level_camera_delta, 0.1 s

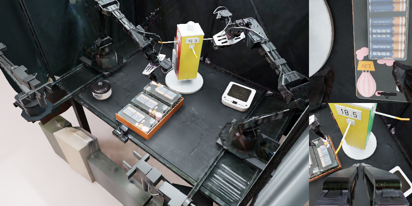R 284 607 921, -28 80 53, 89 1 45, 0. L 32 819 959, 38 93 -2, -60 23 -76, 55. Camera 963, 0 73 69, 100 0 0

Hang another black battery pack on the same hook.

R500500500500500500500 L501508481502509519501
